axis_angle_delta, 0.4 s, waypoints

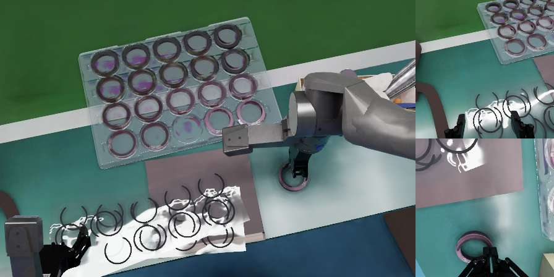R 426 -208 22, 0 0 -100, 98 -22 0, 3. L 378 233 81, 75 -17 -65, -21 -98 0, 69. Camera 169 20 998, 33 -8 -94, -22 -97 0

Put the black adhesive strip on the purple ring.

right position: 0.0 0.0 0.2; rotation: 0.09 -0.06 0.99 0.4; gripper: 1.8
left rotation: -0.90 0.04 0.44 0.1; gripper: 7.0
